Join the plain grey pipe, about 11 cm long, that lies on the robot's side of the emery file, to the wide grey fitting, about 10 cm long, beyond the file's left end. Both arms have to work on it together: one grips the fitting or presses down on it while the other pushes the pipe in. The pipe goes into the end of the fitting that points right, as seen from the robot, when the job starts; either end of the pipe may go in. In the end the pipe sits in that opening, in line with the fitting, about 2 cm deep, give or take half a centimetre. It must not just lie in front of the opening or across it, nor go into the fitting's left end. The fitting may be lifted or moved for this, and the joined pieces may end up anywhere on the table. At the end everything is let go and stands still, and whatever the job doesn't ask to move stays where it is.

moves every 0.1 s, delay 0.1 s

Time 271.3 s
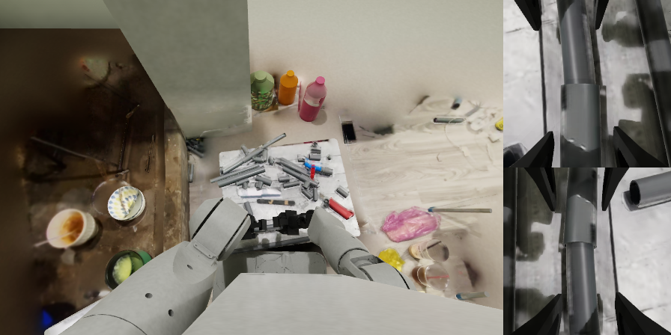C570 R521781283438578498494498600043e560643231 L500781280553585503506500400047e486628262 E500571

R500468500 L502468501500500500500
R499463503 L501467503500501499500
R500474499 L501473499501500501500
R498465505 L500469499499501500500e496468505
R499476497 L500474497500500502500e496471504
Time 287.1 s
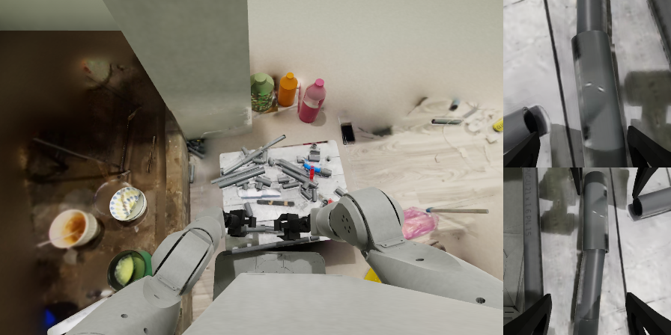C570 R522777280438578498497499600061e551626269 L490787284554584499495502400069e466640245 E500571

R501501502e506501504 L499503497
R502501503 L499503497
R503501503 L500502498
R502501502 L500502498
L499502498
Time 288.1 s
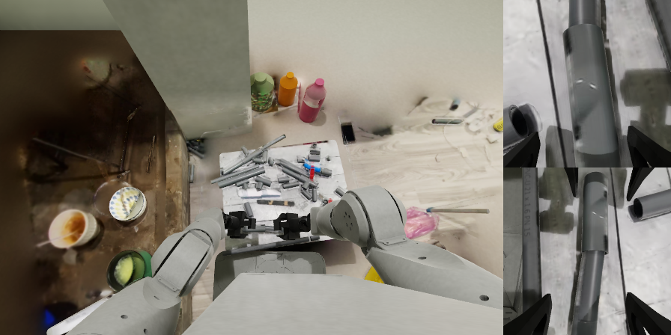C570 R522776280437578498495499600061e552625270 L489787283553585498495501400069e465640245 E500571

hold
L500501500
L500501499500502500500
L500501499500502500460
L500501500500501500460
L500501501500500500460
L500501500500500500465
L501501500500501500468
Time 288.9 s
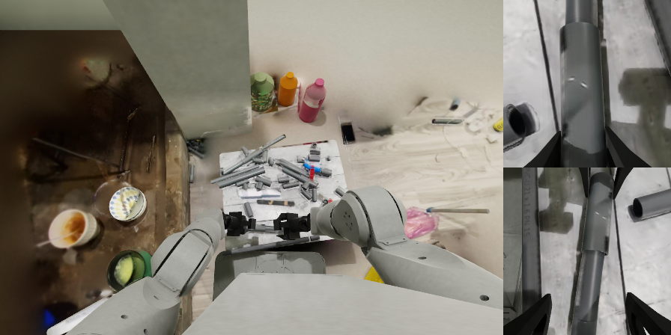C570 R522776280437578498496499600061e552625270 L489787283553585497494500400033e465640245 E500571

L500501500500500500468
L500501500500500500468
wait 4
L500501500500500500526
L500501499500500500526
L500501500500500500523
L500501501500500500505
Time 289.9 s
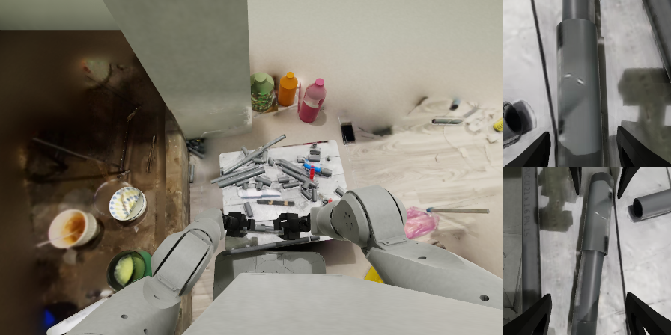C570 R522776280437578498496499600061e552625270 L487788282553585497494500400057e466640245 E500571

L504500502e499502497
L502501499
L498502501
L491501503e494502499
L485502501
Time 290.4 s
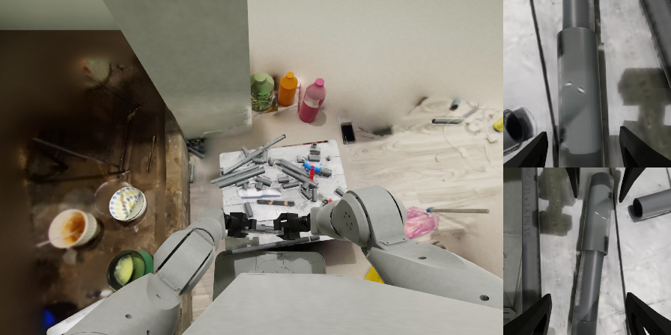C570 R522776280437578498496499600061e552625270 L490787283554584497493501400057e466640245 E500571

L478503497
L474504495
R500499499 L476499496
R500496500e507496505 L483497499
R500497501e509496504 L490494501e468508463
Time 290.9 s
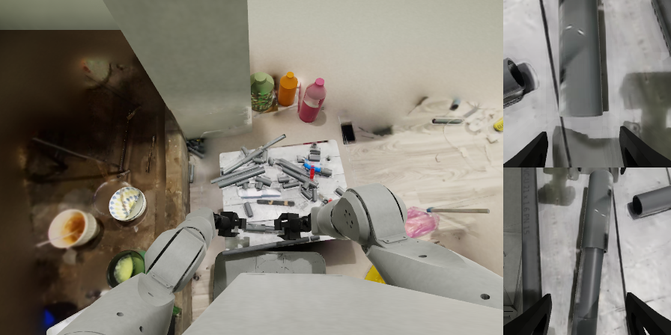C570 R522776280438578498496499600061e552624271 L478787282553585496493500400057e461639245 E500571

R501488501 L498476508e454503440
R504480500 L492464496e453493434
R501470500 L486451486e452481432
R499465500 L486443486e455474437
R500469501 L493448489e468472456
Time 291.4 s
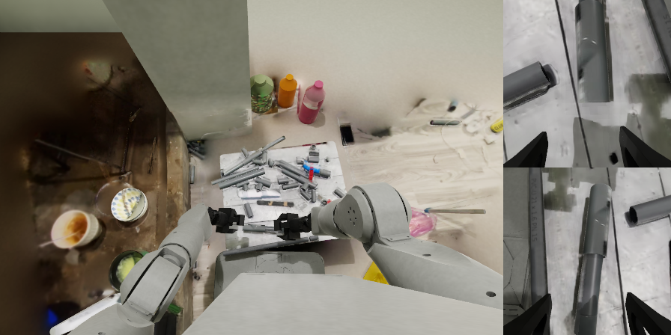C570 R522776280437578498496499600061e554625272 L476782285553585497493501400057e450643232 E500571

R500473501e507473500 L503456491e481472472
R499483499e507483499 L508475492
R502491500 L513489492
R503498498 L513497492
R502500497 L512499493
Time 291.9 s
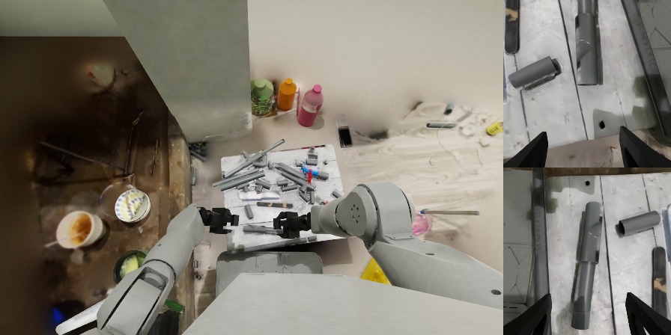C570 R521775282437578499496498600061e555624272 L472777285552586498494501400057e441643221 E500571

R501500497 L508499495
R500500497 L505499497
L501499498
hold
hold
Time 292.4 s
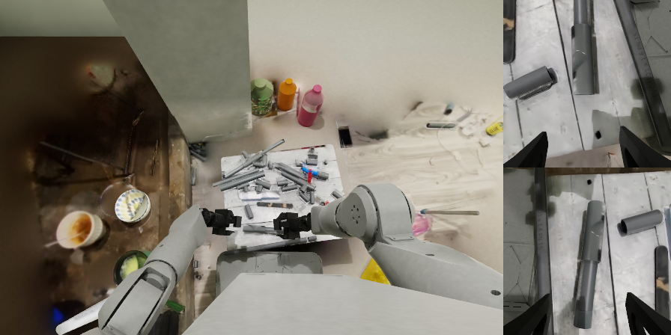C570 R521776281437578499496498600061e555624272 L475777284553585497493501400057e442644221 E500571

hold
hold
hold
hold
hold
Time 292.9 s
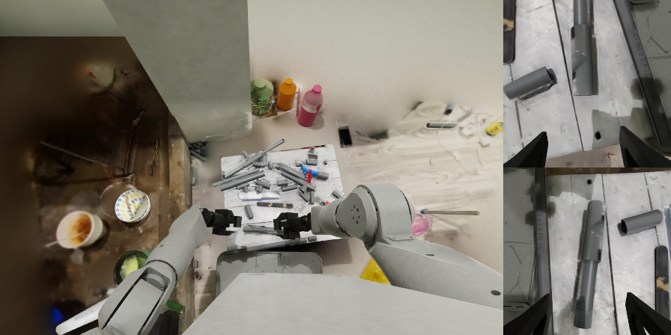C570 R521776281437578499496498600061e555624272 L475777283553585497493500400057e442644221 E500571

hold
hold
hold
hold
hold
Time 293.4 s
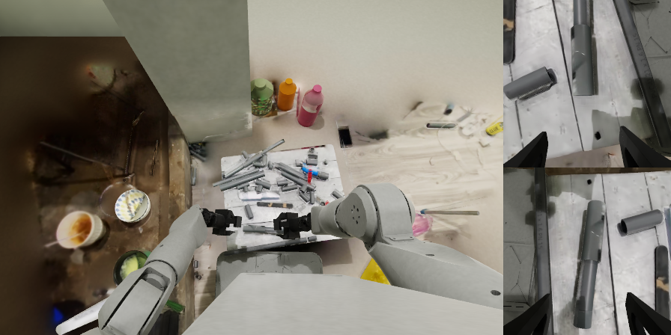C570 R521776281437578499496498600061e555624272 L475777283553585497493500400057e442644221 E500571

hold
hold
hold
hold
hold
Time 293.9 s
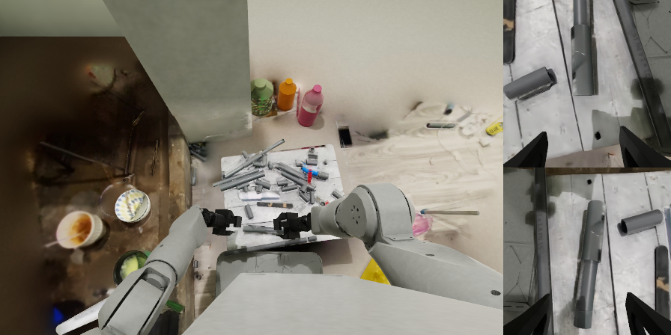C570 R521776281437578499496498600061e555625272 L475777283553585497493500400057e442644221 E500571

done
